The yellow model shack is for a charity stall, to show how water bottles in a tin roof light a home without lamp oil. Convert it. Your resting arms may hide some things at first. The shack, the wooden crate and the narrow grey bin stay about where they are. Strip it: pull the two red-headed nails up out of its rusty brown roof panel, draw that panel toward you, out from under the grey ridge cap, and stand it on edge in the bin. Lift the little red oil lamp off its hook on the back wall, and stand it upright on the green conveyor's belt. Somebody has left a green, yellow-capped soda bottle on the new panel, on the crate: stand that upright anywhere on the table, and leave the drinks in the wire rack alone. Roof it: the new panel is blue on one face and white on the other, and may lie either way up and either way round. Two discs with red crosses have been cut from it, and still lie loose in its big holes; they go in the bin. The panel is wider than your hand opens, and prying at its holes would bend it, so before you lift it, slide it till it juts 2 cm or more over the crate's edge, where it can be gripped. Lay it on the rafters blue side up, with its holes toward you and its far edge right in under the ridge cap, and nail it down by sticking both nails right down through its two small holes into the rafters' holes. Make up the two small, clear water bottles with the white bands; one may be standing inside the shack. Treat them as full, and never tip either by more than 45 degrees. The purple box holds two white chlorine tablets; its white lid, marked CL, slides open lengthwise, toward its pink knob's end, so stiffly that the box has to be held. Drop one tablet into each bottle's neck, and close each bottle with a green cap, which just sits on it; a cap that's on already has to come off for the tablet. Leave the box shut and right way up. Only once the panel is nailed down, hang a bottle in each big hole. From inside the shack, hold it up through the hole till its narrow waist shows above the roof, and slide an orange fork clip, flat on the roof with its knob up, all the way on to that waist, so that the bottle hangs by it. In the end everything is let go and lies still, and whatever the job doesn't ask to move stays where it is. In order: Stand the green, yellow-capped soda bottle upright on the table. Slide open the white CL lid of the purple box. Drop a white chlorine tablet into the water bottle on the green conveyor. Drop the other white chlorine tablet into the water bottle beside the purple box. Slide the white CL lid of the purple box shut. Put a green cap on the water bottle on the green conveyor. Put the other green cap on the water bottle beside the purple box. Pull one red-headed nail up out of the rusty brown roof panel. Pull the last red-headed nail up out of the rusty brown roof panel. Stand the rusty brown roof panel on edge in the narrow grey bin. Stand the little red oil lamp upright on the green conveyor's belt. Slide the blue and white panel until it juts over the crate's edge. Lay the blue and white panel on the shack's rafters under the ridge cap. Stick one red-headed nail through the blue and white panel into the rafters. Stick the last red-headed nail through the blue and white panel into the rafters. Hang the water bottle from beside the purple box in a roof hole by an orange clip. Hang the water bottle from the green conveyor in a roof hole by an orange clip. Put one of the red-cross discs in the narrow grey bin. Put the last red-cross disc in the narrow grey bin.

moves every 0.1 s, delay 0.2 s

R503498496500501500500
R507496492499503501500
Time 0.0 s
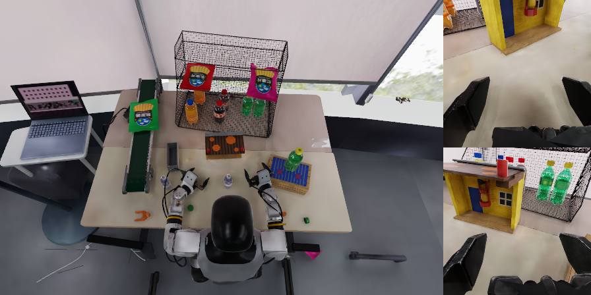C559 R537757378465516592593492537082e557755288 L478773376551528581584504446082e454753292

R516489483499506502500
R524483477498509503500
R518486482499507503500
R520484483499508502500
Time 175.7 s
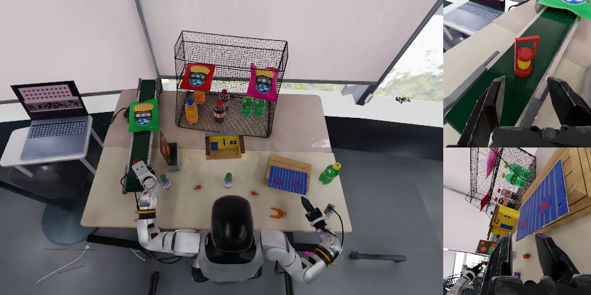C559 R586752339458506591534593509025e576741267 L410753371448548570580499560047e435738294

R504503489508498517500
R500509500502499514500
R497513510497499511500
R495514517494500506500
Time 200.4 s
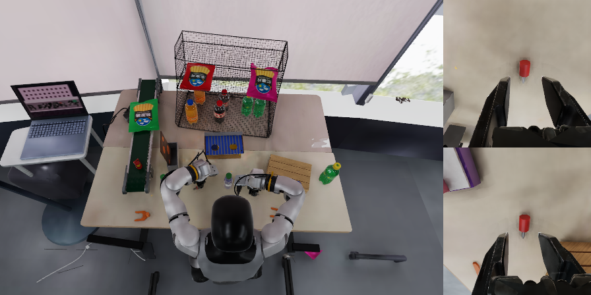C559 R540773351510599499521499598033e566711329 L475773359492600497543501410035e458706332

hold
hold
hold
hold
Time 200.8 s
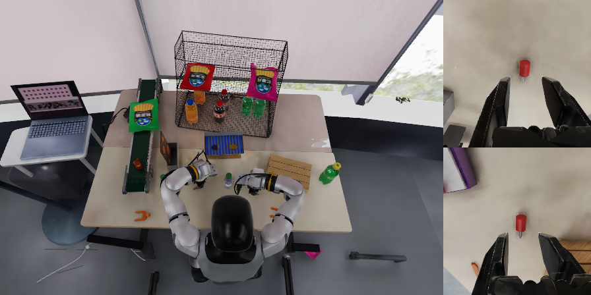C559 R540772352510599500522498598033e566711329 L475773359492600497543501410035e458706332

R500503499
R500504500
R500508500
R499511501500499500500
R499509500
R500508501
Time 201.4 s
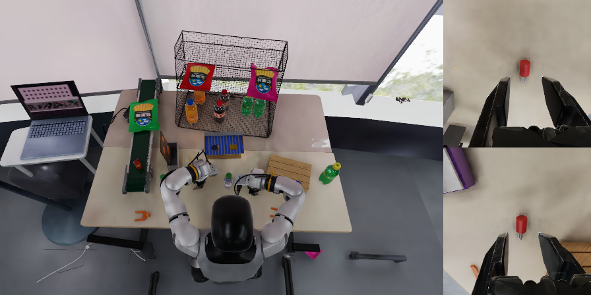C559 R540774352511599499522498597033e566712329 L475773359492600497543501410035e458706332

R501509499
R501510499
R501507499
R501507500
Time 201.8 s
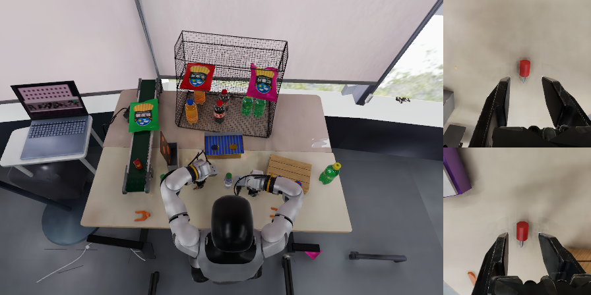C559 R539777352510599500522498598033e565714329 L475773359492600497543501410035e458706332

R500508500
R500507499
R501505499
R501506499
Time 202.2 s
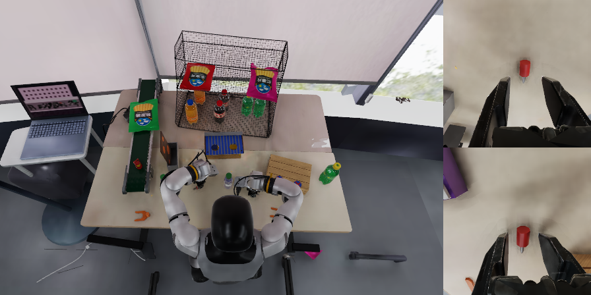C559 R539779352510599500522498598033e565715329 L475773359492600497543501410035e458706332

R501505499
R501505499e499498501
R501505499
R501505498
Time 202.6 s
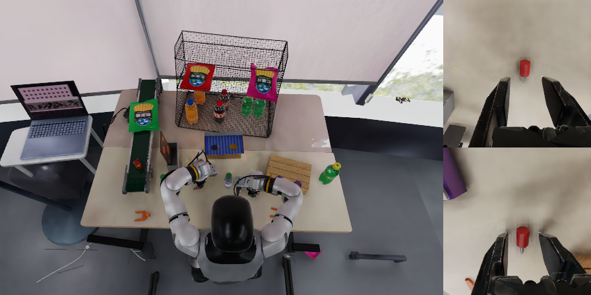C559 R539779352510599500522498597034e565715329 L475773359492600497543501410035e458706332

R501505498499499500466
R501505498499499500466
R502505500501499499480
R503504499501499499487
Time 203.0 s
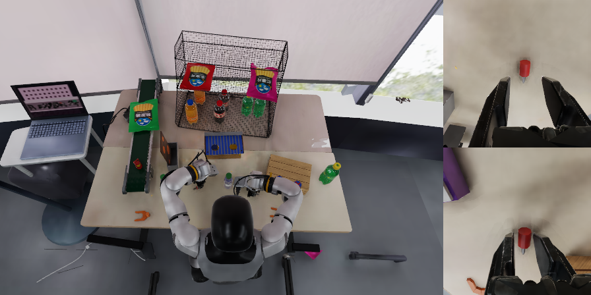C559 R539779352509600499522499598017e565714330 L475773359492600497543501410035e458706332

R503504499501499499487
R503504499500499499487
R503504499
R503504499
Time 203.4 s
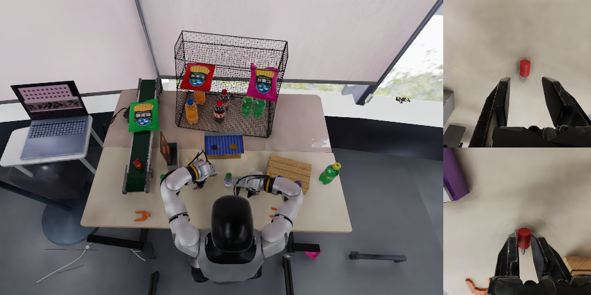C559 R539779352509600499522499598013e565714329 L475773359492600497543501410035e458706332

R503504499
R503504499
R503504499
R503504499
R503504499
R503504499
R503504499
R503504499
R503504499
R503504499
R503504499
R503502499
R503500499
R503494499
R503489499
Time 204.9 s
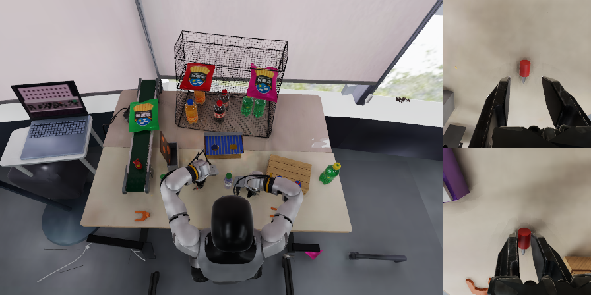C559 R539779352509600499521499598013e565714329 L475773359492600497543501410035e458706332

R501483500500500500490
R499481499500500502490
R498479503502501506490
R495479507503502510490
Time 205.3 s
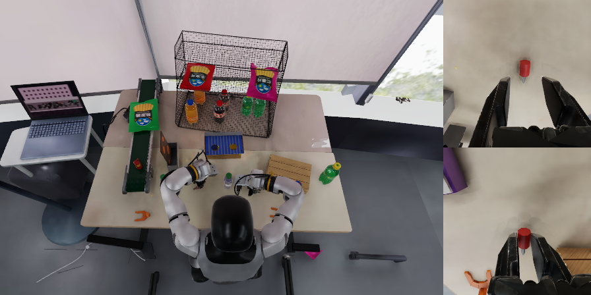C559 R540775353510599501521496598013e566712329 L475773359492600497543501410035e458706332

R492478512505502515490
R488476516507502519490
R487475518509502521490
R485475517509502522490
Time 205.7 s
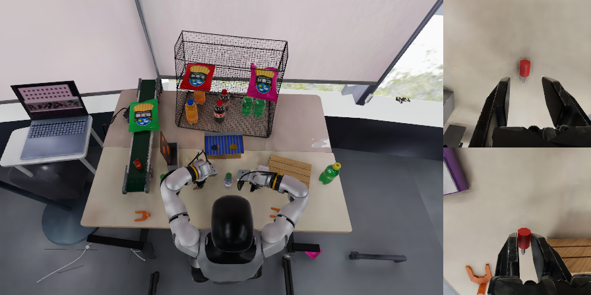C559 R540768357499600506526494597013e570708327 L475773359492600497543501410035e458706332

R486474519510502522490
R487473520510502522490
R488472520510503522490
R487472520510503522490
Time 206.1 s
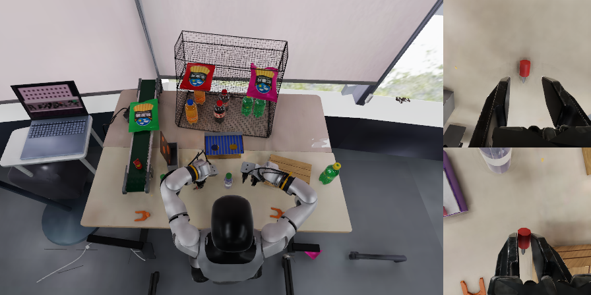C559 R536761362475596516531492595013e576708322 L475773359492600497543501410035e458706332

R487471521510503522490
R488471521510503522490
R489470521510503522490
R490469521510503522490
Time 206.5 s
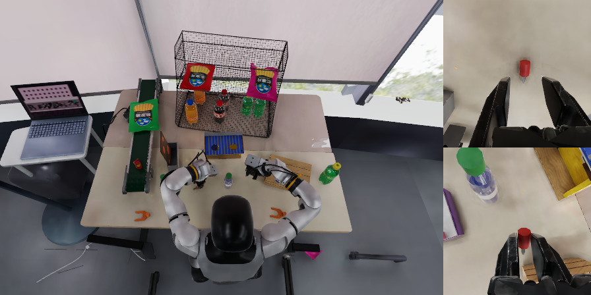C559 R533753369454585527537491593013e579709319 L475773359492600497543501410035e458706332

R490469521511503522490
R491468521511504522490
R490468520511503523490
R489467520511503523490
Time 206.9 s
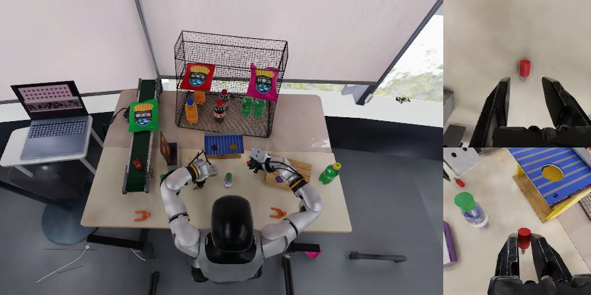C559 R530745376437568537543491590013e580711317 L475773359492600497543501410035e458706332

R490467521511503523490
R492468520511504522490
R493472519510504521490
R495479516509503519490
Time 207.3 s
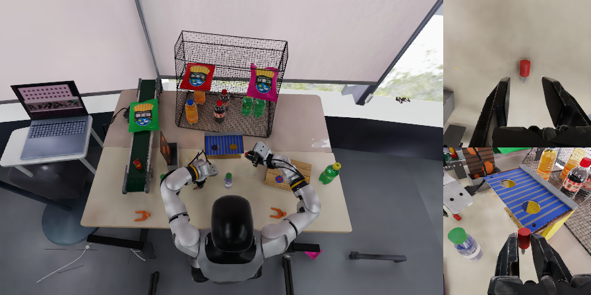C559 R526737383425546547549493587013e579715317 L475773359492600497543501410035e458706332

R496483514508503516490
R497488511507502513490
R498491510506502511490
R498494509505501510490
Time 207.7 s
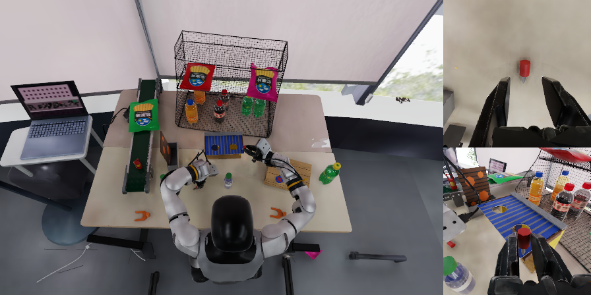C559 R524732388419527553554496584014e577720319 L475773359492600497543501410035e458706332

R498495507505501509490
R499496506505501508490
R498496505505501508490
R499495504503501505490
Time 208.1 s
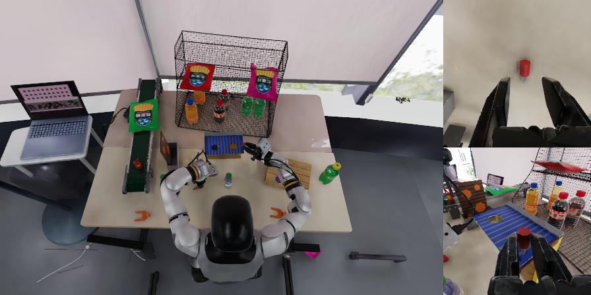C559 R523732391418516556556498583014e574724320 L475773359492600497543501410035e458706332

R500495501502500503490
R500495500
R500495500
R499495499
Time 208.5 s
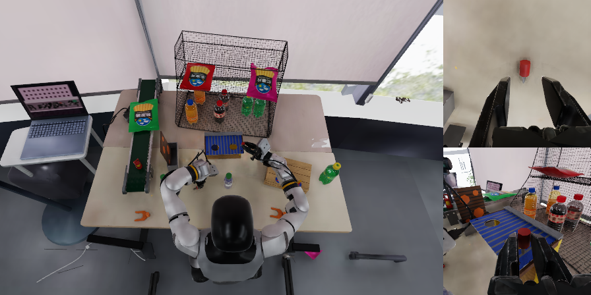C559 R523732393419511557557499582014e573726320 L475773359492600497543501410035e458706332

R498494499
R498495499
R499496500
R500497500
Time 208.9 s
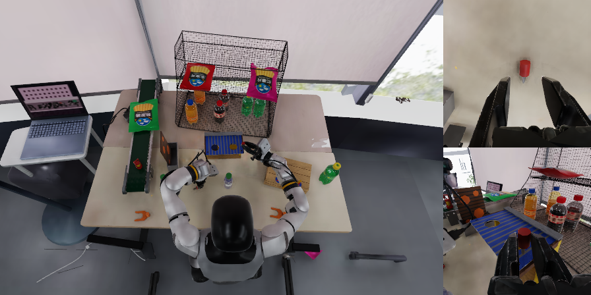C559 R523732393418510557557499582014e573726320 L475773359492600497543501410035e458706332

R500498500
hold
hold
hold
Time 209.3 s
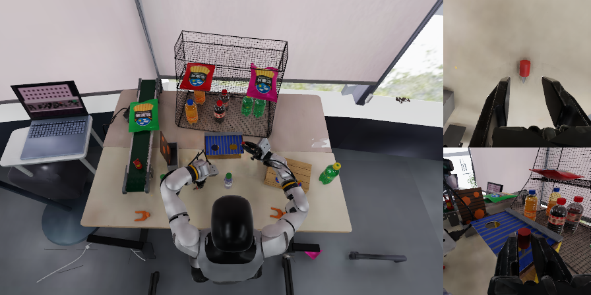C559 R523731392418509557557499582014e573726320 L475773359492600497543501410035e458706332

R500501499
hold
R500504498
R501508497
R500510496
R499510496
R499508497
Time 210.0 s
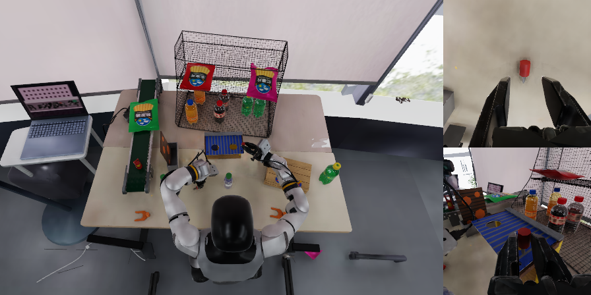C559 R523732392418509556557499582014e573726320 L475773359492600497543501410035e458706332

R499507497500500500490
R498506498
R498505498
R498504499
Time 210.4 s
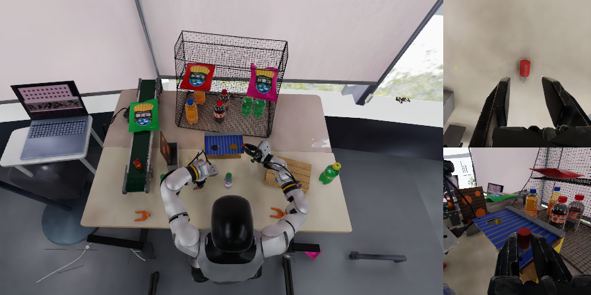C559 R523734391418508557557500582014e573727319 L475773359492600497543501410035e458706332

R499504499
R499504499
R499504499
R499503499
R499502499
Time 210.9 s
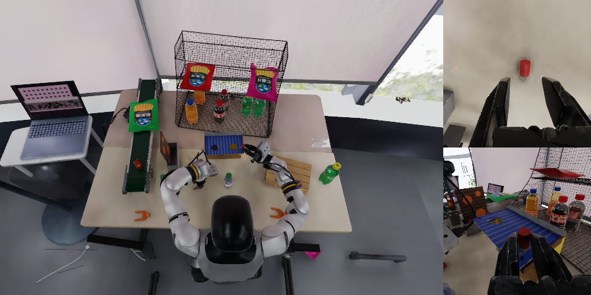C559 R523734391418508557557500582014e573728319 L475773359492600497543501410035e458706332

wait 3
R500502500
R500502501
R500503502
R500504503
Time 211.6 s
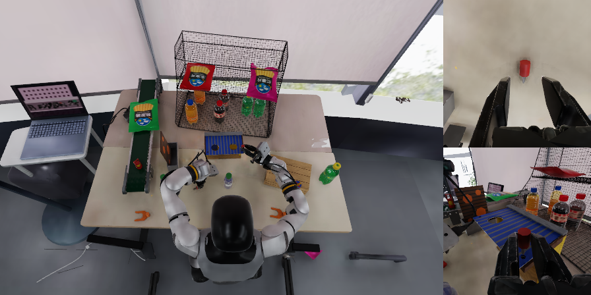C559 R523735390418508556557500582014e573728319 L475773359492600497543501410035e458706332

R500503503
R499503503
R499503503
R499503503
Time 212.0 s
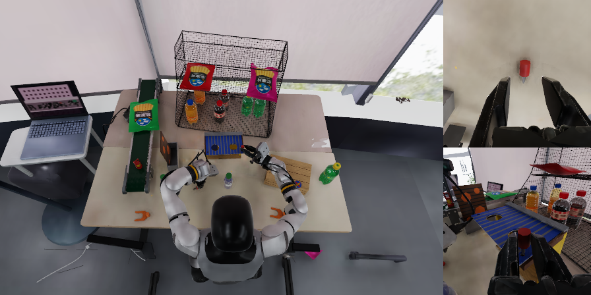C559 R522737391418509557557500582014e572729319 L475773359492600497543501410035e458706332

R500504502
R500505501
R500504501
R500506501
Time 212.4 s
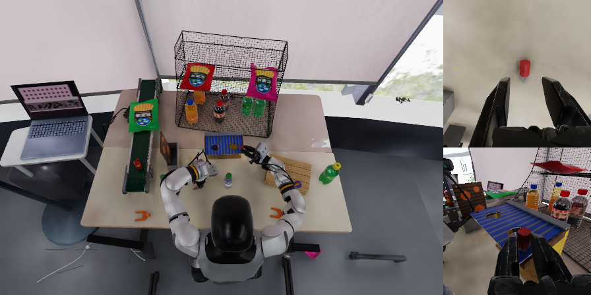C559 R522738392418508556557500582014e571730319 L475773359492600497543501410035e458706332

R500508501
R501508501
R501509500
R501509500
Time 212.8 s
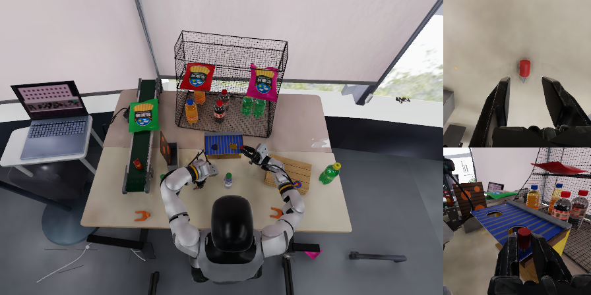C559 R522739392418507556556499583014e570730320 L475773359492600497543501410035e458706332

R501509500498502499490
R501509501497502499490
R501508501497501499490
R501502501
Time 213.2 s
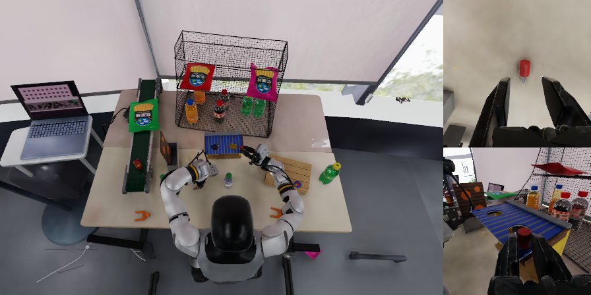C559 R522740391418507556556499583014e570731320 L475773359492600497543501410035e458706332

hold
hold
hold
hold
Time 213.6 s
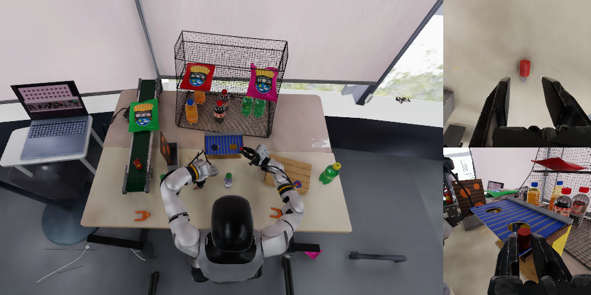C559 R522741391418508556556499583014e570731319 L475773359492600497543501410035e458706332

hold
R501501501500501499517
R501501501500501499517
R500500500500500500513
R499498498
R499497498
R499497499
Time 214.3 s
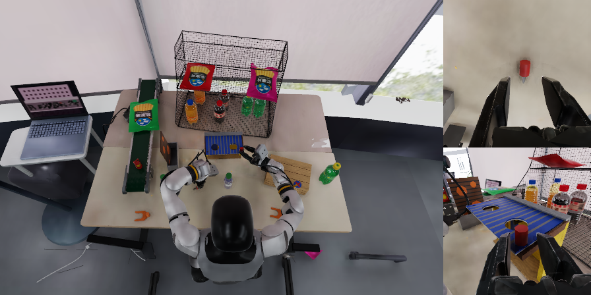C559 R522742392419509558558500581029e570731319 L475773359492600497543501410035e458706332

R499498499
R500498500
hold
hold
hold
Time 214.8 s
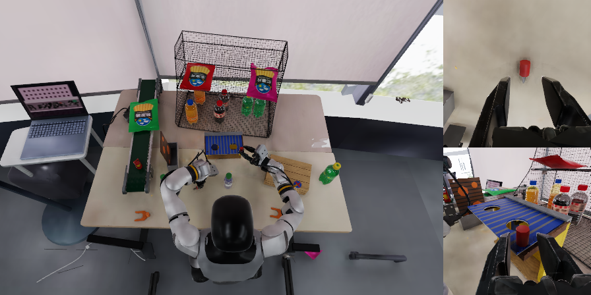C559 R522742392418509557557500582029e570731319 L475773359492600497543501410035e458706332

hold
R502498499 L500502500
R503497498 L500504500
R507494495 L499509500
R510493493 L499513500
R508494495 L500511500
R505494495 L500509501
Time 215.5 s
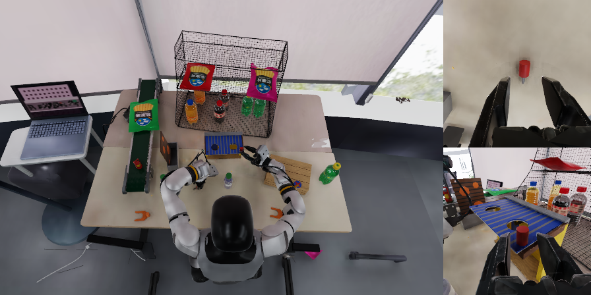C559 R524741391418509557557498582029e572731318 L475774359492600497544500410035e458707332

R505494495 L500509501
R507494495 L500509502
R506495496 L500507502
R505496497 L500507502
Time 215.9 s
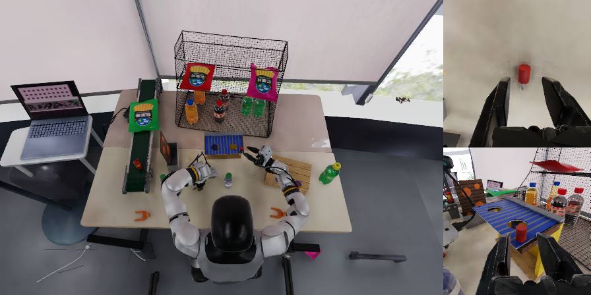C559 R526739389418509557557498582029e574730316 L475777358492600496544500410035e458709332

R504496497 L499509501
R503497498 L499508501
R503498499 L499506501
L499505501
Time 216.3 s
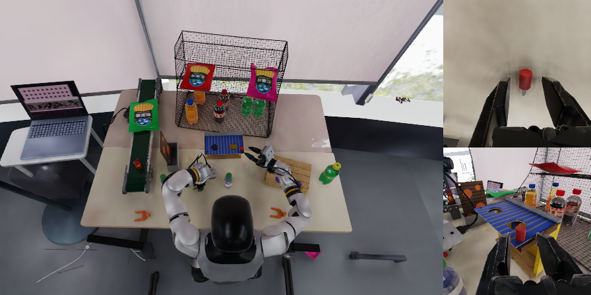C559 R528738388418509557557498582029e576729315 L475780359493600497544500410035e458711332

L499505500
L500505500
L500505500
L500505499
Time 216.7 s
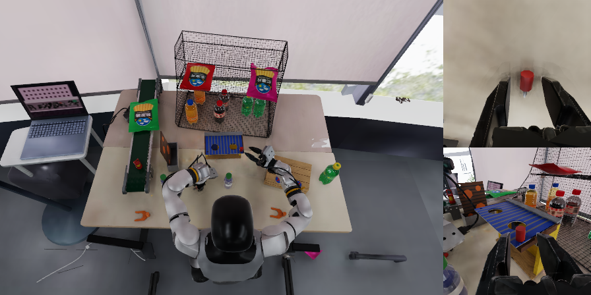C559 R528737388418508557557499582029e576729315 L475780359493600497544500410034e458711332

L499505499500500500466
L500505499500500500466
L500505497499500500479
L500504496499500500487
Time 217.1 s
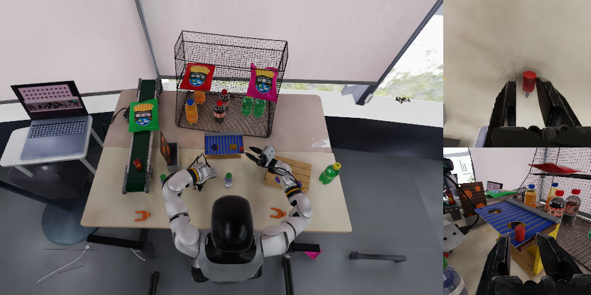C559 R528737388418508557557499582029e576729315 L475780360492600499544502410017e458711332

L500504496499501500487
L500504496499501500487
L500504496
L500504496
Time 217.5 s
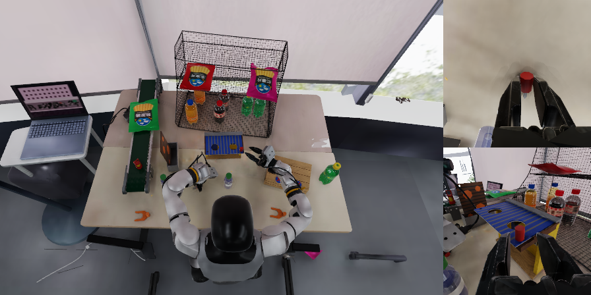C559 R528737388418508557557499582029e576729315 L475780360492600499544503410013e458711332

L500504496
L500504496
L499504496
L500504496
L500504496
L500504496
L500504496
L499504496
L500504496
L500504496
L500504496
L500502496
L500500496
L500494496
L499489496
L499481497
L499477498500499499490
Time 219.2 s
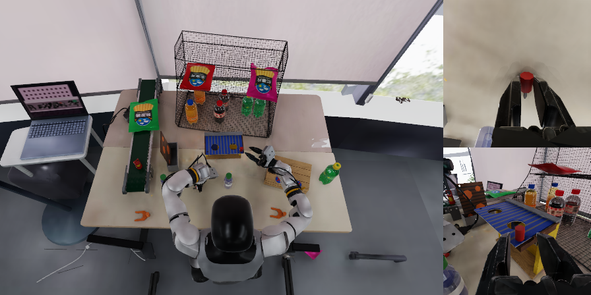C559 R528737388418508557557499582029e576729315 L475780359492600499543502410013e458711332

L501470493503499495490
L502465489505498491490
L507461487508499486490
L510460488510499483490
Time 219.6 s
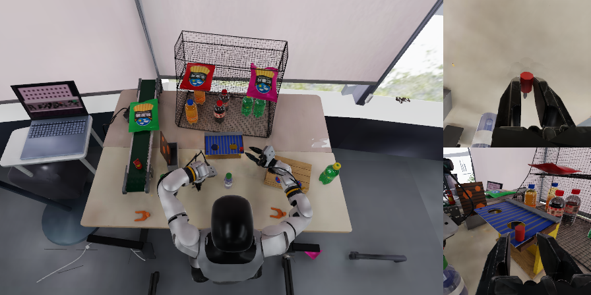C559 R528737388418508557557499582029e576729315 L474772358495600500544502410013e454706330

L512464496511500481490
L514469503511500480490
L515474511512500479490
L513475514513499479490
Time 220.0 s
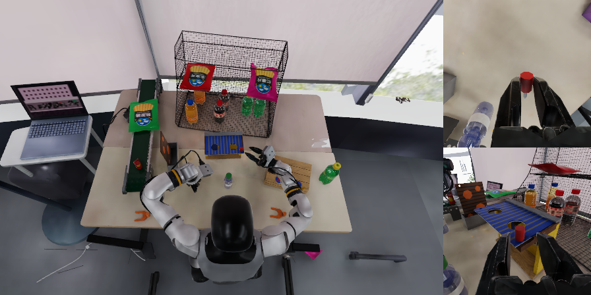C559 R528737388418508557557499582029e576729315 L474760355513599511548504412013e442702322

L512475516513499480490
L513474516513499480490
L513473516513500479490
L512473516513499479490
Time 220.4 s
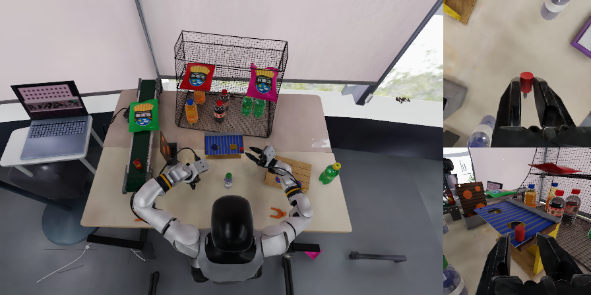C559 R528737388418508557557499582029e576729315 L477753359533591525551505414013e436701316

L513471517514499479490
L512471517514499479490
L510471518514498479490
L509470519514498479490
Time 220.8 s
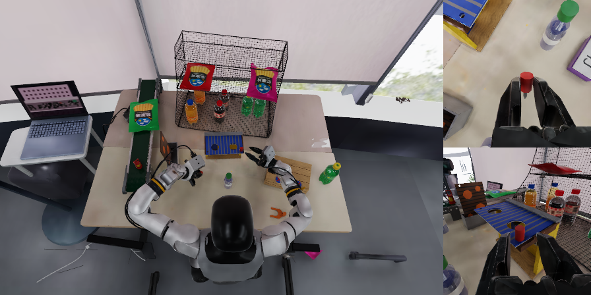C559 R528737388418508557557499582029e576729315 L480747364552577537554504416013e433702310

L508469518514497479490
L508469518514497479490
L507469518514497479490
L507468519514497479490
